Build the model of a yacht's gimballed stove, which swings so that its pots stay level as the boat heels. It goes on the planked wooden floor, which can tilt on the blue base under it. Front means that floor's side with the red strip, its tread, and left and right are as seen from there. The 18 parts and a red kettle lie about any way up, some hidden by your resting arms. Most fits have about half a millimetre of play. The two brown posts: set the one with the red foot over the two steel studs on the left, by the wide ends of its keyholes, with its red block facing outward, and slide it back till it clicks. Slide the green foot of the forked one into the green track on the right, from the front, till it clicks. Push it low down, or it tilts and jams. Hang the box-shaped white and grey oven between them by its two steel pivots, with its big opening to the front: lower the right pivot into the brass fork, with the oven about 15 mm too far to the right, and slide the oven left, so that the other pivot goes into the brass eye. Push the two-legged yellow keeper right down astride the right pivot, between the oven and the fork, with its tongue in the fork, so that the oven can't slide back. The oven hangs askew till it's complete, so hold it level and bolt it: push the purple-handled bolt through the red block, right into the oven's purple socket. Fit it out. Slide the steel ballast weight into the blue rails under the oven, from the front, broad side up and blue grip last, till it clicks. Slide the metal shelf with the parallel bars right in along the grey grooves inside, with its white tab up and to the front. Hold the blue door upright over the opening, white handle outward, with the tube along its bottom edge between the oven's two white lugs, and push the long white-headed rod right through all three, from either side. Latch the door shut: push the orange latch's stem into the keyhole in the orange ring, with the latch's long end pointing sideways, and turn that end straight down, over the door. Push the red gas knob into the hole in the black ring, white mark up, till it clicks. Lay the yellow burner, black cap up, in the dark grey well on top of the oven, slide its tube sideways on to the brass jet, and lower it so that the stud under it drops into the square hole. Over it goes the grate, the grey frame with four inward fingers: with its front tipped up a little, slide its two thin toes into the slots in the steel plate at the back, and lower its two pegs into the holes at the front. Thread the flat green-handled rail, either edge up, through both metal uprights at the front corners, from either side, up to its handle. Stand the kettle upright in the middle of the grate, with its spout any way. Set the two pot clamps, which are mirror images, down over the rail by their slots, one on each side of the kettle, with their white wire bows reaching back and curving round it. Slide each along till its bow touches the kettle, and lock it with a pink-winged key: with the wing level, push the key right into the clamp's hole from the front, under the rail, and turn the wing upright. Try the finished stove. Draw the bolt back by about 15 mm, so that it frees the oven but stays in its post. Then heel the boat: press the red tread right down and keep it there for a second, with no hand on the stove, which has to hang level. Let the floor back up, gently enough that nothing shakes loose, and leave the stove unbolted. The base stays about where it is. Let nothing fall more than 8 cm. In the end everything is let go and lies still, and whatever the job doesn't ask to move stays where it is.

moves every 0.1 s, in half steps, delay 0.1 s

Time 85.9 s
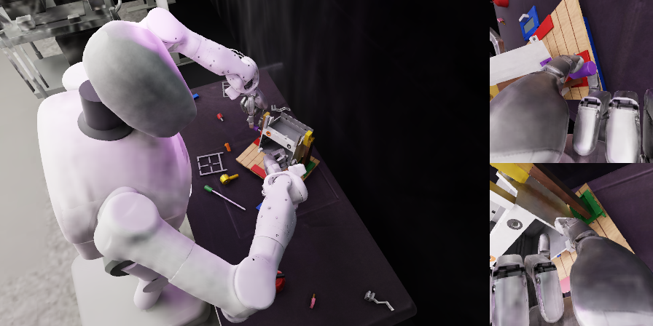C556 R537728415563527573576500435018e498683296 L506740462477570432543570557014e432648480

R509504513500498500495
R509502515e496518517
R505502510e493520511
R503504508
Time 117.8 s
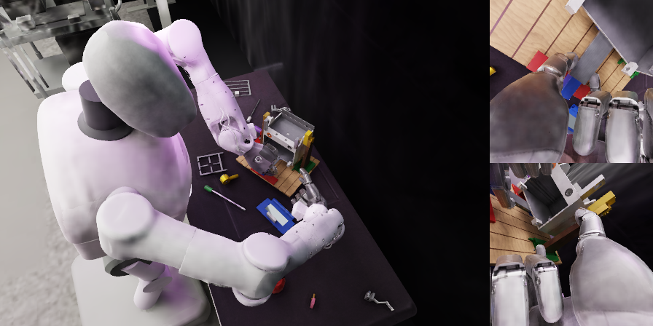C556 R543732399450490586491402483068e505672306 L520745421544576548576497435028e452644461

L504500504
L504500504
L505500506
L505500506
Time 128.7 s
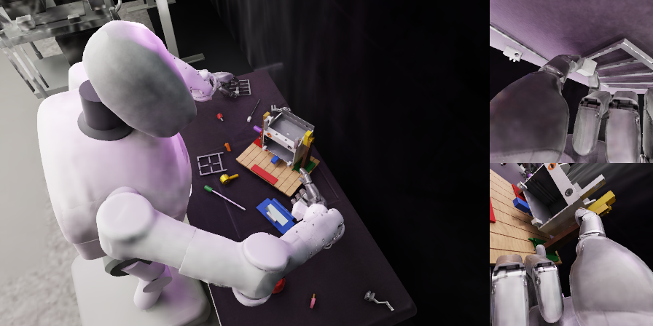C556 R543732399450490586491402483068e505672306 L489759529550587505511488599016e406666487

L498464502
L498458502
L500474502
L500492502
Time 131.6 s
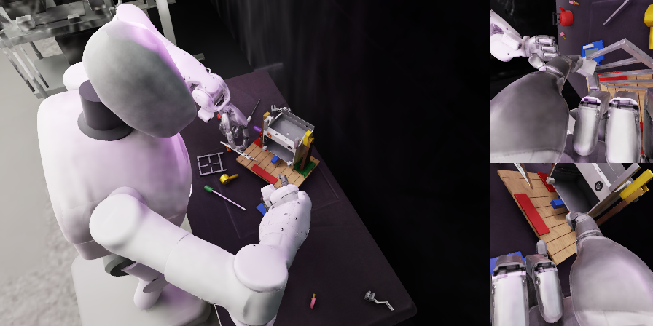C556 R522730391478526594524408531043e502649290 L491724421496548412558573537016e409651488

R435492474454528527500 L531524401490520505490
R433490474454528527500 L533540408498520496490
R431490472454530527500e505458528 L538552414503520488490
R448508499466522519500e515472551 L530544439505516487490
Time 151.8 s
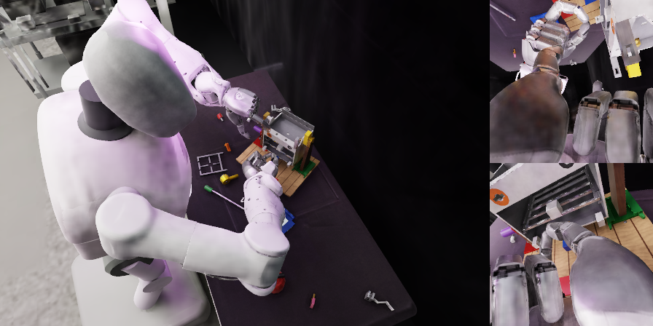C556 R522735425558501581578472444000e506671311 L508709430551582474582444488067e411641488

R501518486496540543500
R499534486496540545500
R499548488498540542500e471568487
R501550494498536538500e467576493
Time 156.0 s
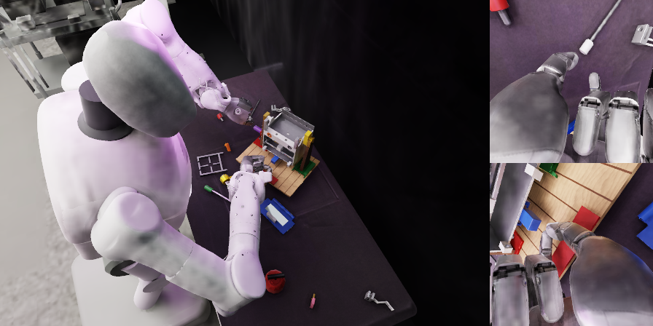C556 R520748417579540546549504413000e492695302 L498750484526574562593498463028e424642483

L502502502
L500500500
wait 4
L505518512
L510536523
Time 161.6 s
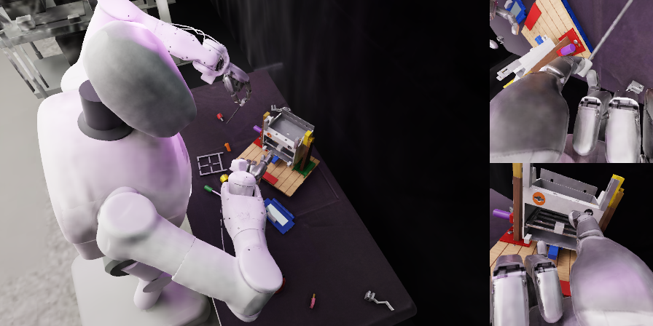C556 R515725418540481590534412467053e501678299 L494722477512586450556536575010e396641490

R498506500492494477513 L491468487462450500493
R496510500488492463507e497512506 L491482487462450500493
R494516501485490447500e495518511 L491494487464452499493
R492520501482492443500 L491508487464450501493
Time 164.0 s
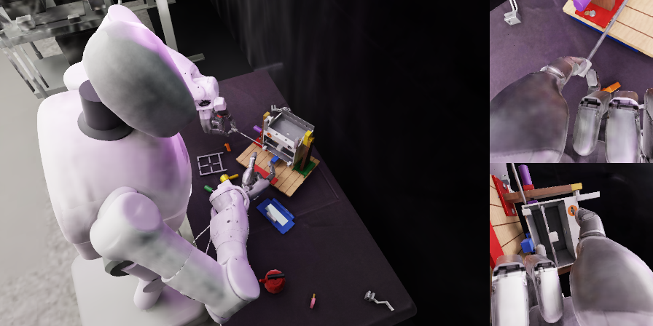C556 R510735419506488599434425495067e489698300 L486743462586551491453568444007e398652490

hold
hold
hold
hold
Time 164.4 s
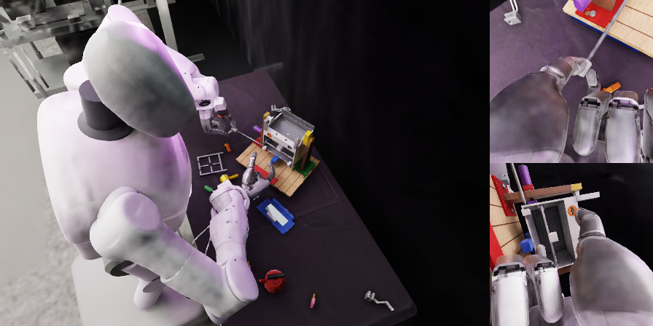C556 R510735419506488599434425495067e488699300 L486743462586551491453568444007e398652490

hold
L498498498500504504496
L496496496501510506496
L498496498502508504496
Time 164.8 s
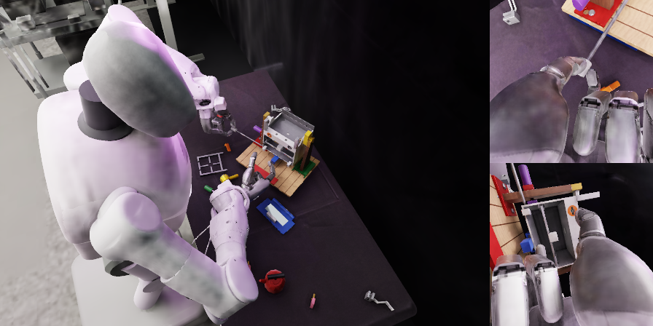C556 R510735419506488599434425495067e488699300 L486742461584553489451567445007e398652490

hold
hold
hold
hold
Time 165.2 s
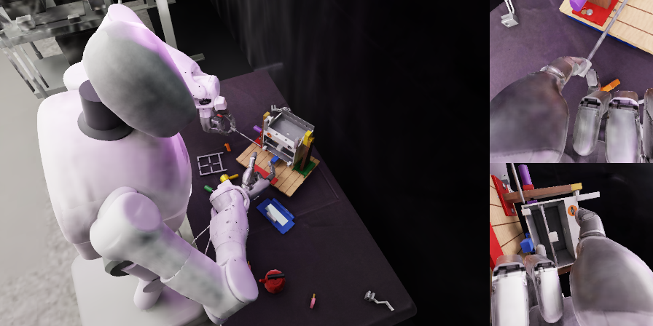C556 R510735419506488599434425495067e488699300 L486742461584554488449567447007e399651490

L500500500
L502500502498500500496
L504500500
L504500498
L506500495e516486498
L506500495e520482498
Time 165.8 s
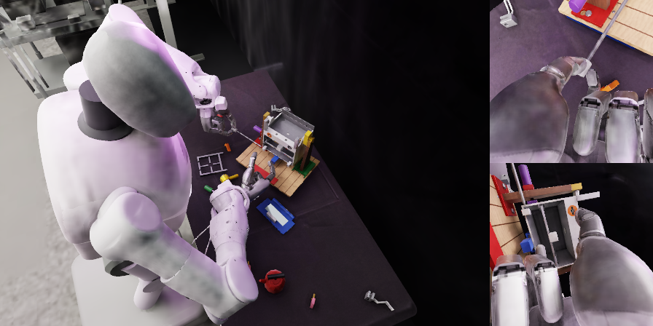C556 R510735419506488599434425495067e488699300 L486742461583554487449567446007e399651490

L508498497
L508500497
L508500495
L506500495
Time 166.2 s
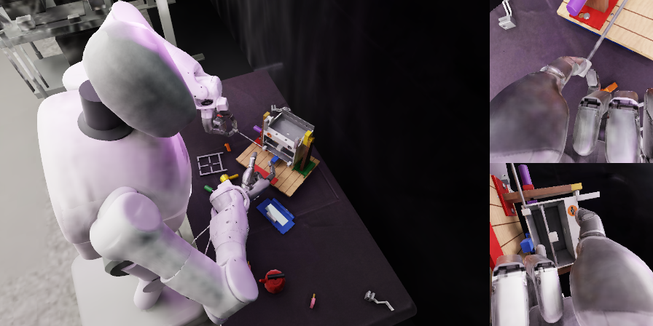C556 R510735419506488599434425495067e488699300 L487742460583554487449567446007e402649490

L506500495e516486498
L506500495e520484496
L506498497
hold
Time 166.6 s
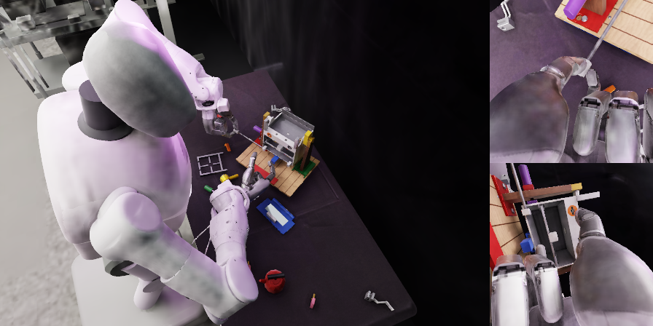C556 R510735419506488599434425495067e488699300 L488742459583554487449567446007e405647489

hold
hold
R501502494491494495500
R503504486485490489500
R507504473472482479495
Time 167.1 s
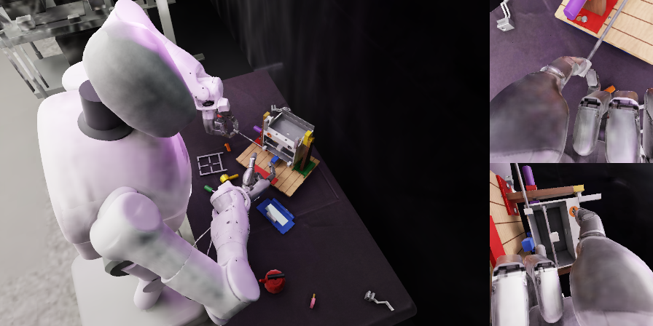C556 R510735418503492600432427496067e490696299 L488742459583554487449567446007e405647489

R509508465459472470495
R512510463457472468494e536426474
R512510463457472468500e528430479
R510510461455472468495
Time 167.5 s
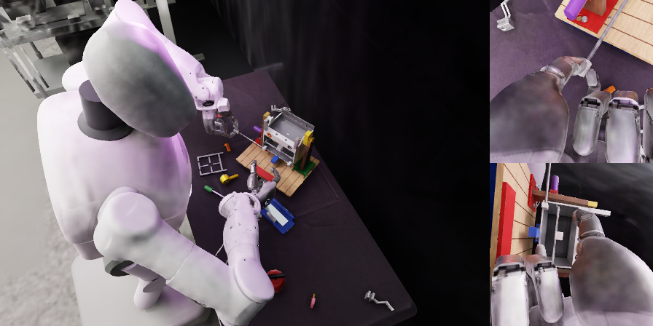C556 R512738411485522596418443501062e497682295 L488742459583554487449567446007e405647489

R510508463457472468500
R510510463457470468495
R510510463455470468500
R510508463457472468494
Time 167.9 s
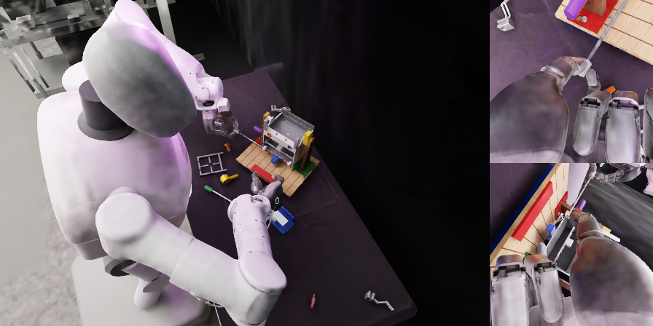C556 R514740403475557578407464497054e502667294 L489742459583554487449567446006e405647489

R508508463457472468500
R508510463455470470495
R509510465455470470500
R508510463457472468494
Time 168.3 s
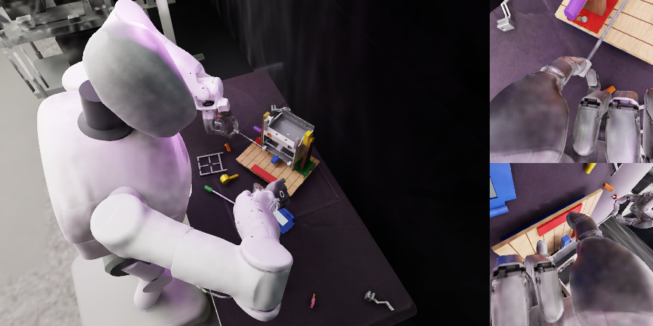C556 R516743394478585549403484485046e505653298 L489742459583554487449567446006e405647489

R506510463457470468500
R506510463455470468495
R508510463455470468500e504430580
R508510463457470468495e494410625
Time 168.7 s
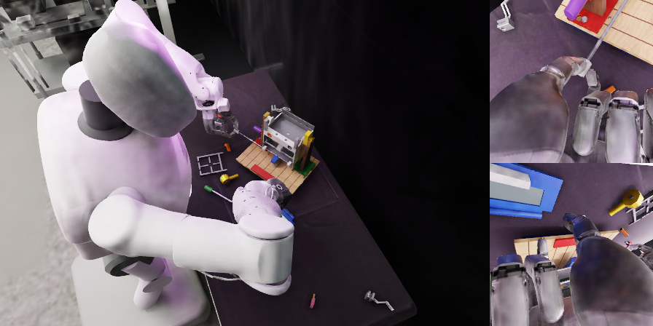C556 R517746386494599514406499466037e506641309 L489742459583554487449567446006e405647489

R509510465457470468500
R509510465455470468494
R509510465455470468500e421450697
R505506473467476475500
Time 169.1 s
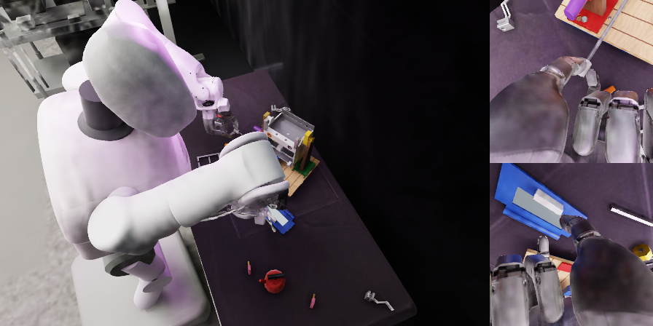C556 R519748378517597483416505446028e500625340 L489742459583554487449567446006e405647489

R502504484478484484500
R503502492489494493500
hold
hold
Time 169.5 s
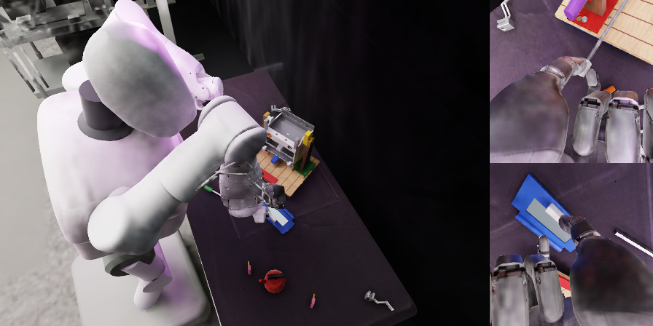C556 R520749375528592472422505438027e491623358 L489742459583554487449567446006e405647489

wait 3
R504520496
R509538491
R507542489502500500491
R505540491502500498491
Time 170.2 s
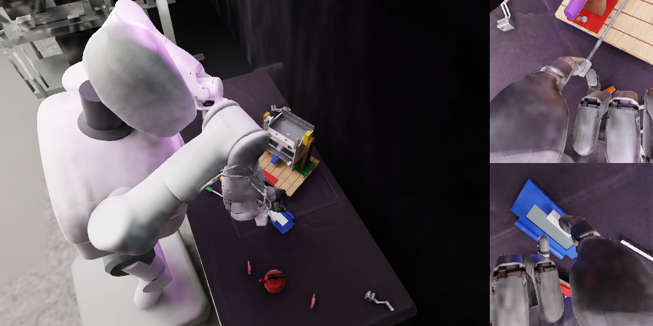C556 R521754373528592472422505438025e492627358 L489742459583554487449567446006e405647489

R502530496500500498495
R500520498
R500510498
hold
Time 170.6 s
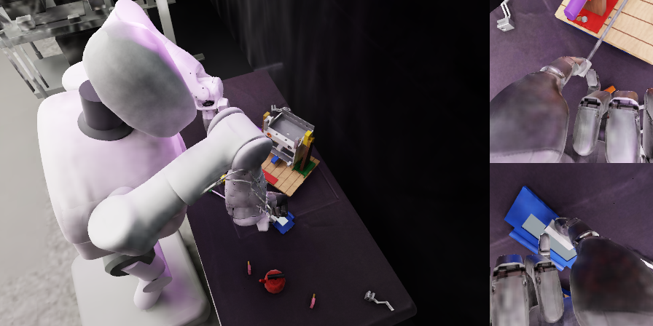C556 R522759372528592472422504438017e494633359 L489742459583554487449567446006e405647489

hold
hold
hold
R498500500502500496485
R498500500502500496485
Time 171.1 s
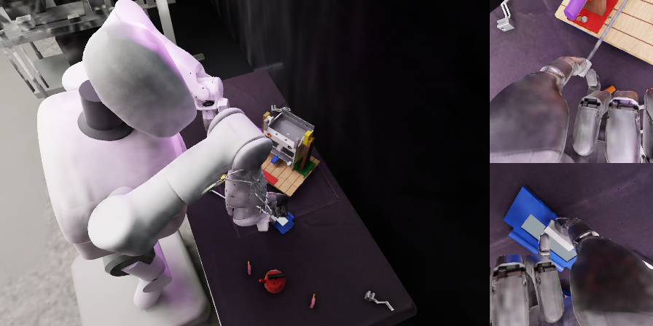C556 R522759372527592472422505438012e494633359 L489742459583554487449567446006e405647489

R498500498500500496495
R498500500500500496495
R498500500502500496495
R498496498
R498490498
R500482500
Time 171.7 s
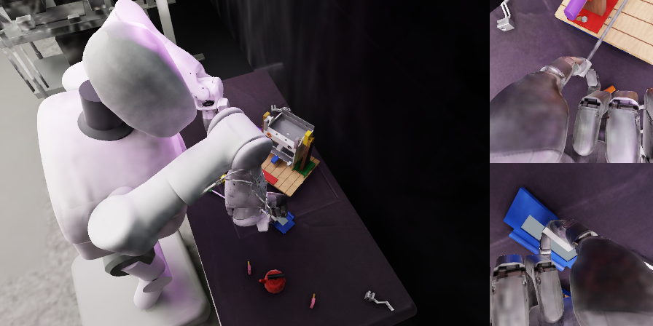C556 R522759372527592472422505438008e494632359 L489742459583554487449567446006e405647489

R500474502
R500464502
R500458500
R502476500
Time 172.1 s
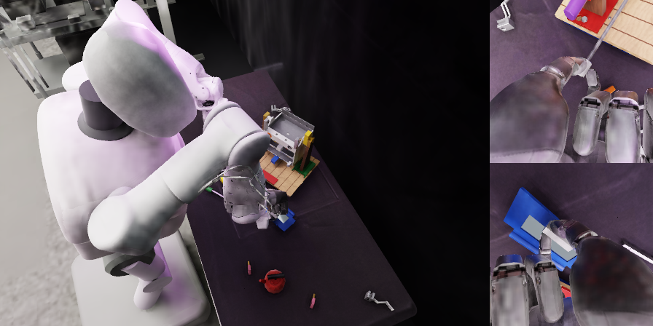C556 R522753372529592473422506438008e492627358 L489742459583554487449567446006e405647489

R502494500
hold
hold
R501494506505510506495
R499490512511516511495
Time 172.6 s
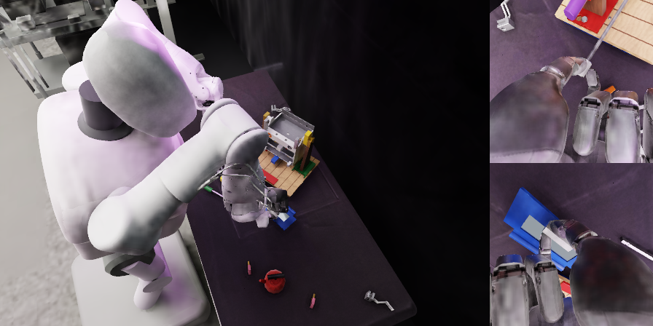C556 R522751372528592473421506439008e492624356 L489742459583554487449567446006e405647489

R498480524522530520495
R497472532531542529495e537482408
R499468536533546531495e533488406
R499470534533546529495
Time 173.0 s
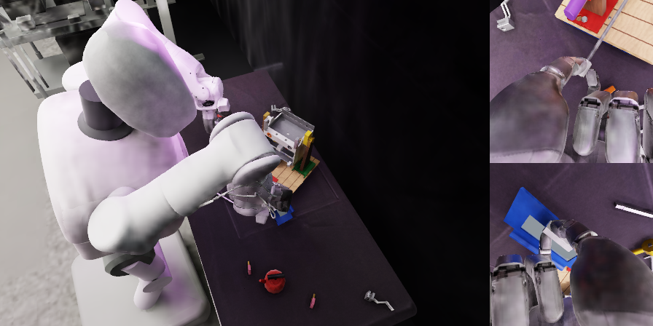C556 R521746378506599486408500461008e497622343 L489742459583554487449567446006e405647489

R497470534533546529495
R497470534533546531495
R499470534533546531495e508504453
R497472534531546531495e506504461
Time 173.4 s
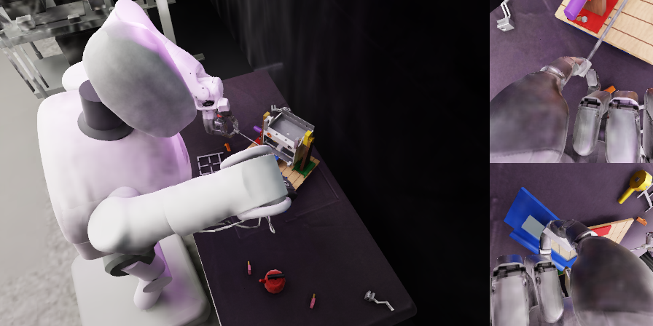C556 R520740385482598512402483493008e502623327 L489742459583554487449567446006e405647489

R499470536533544529495
R497474534533546531495
R497476534533546531495
R497478534533546531495e508534459
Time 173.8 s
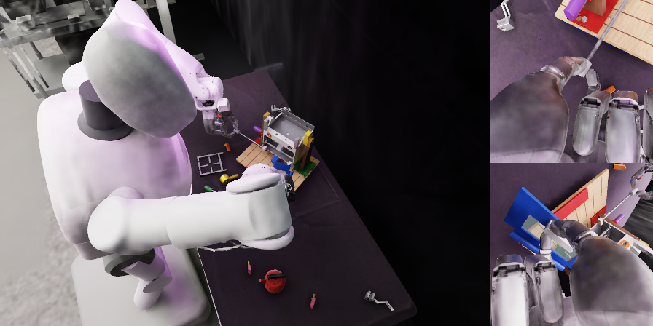C556 R519734393470585543410459518008e504627316 L489742459583554487449567446006e405647489

R499482534533546531495e509538465
R499484534533546529495
R497488532531546529495
R495490533531546531495
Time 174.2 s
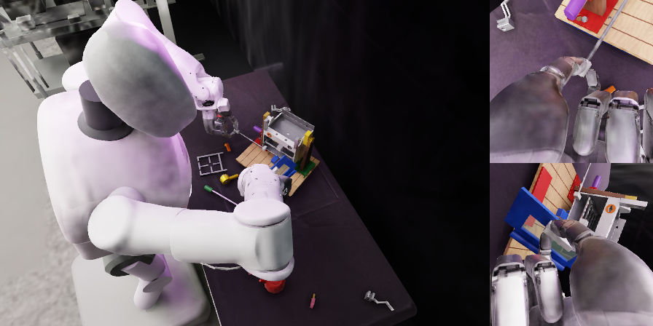C556 R519730401473564572432434533008e506637308 L489742459583554487449567446006e405647489

R497492534533546531495
R497492532533546531495
R497494532533546531495
R497494532531546531495
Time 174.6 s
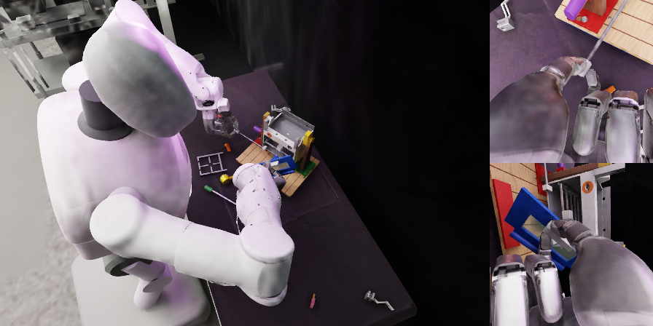C556 R518728409490538592462413532008e506653302 L489742459583554487449567446006e405647489

R497496532531544531495
R495496533533544531495
R495496533531546531495e483576514
R495494533531546531495e482572524
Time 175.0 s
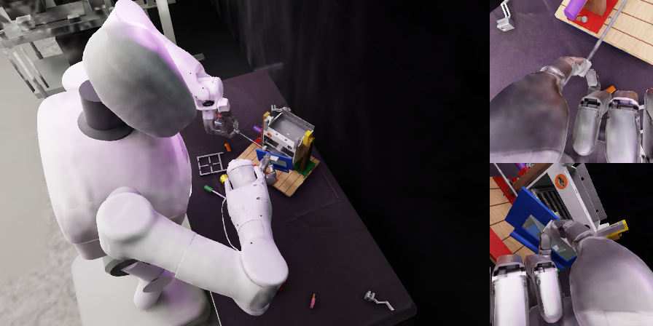C556 R518727416517516597493402517007e503672301 L489742459583554487449567446006e405647489

R508504543524534522495
R521520548515522515495
R513510531509510507495
R501500508
